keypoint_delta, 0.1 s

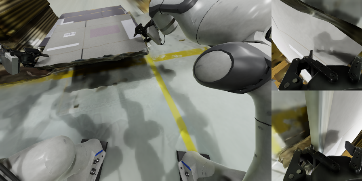R 2 342 697, -69 66 30, -72 -67 -16, 88. L -687 352 485, 38 70 60, -74 62 -26, 87. Camera 605, -4 86 50, 100 5 0

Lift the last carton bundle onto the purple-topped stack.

R496502501500502498499502497 L496501507513496502505497494
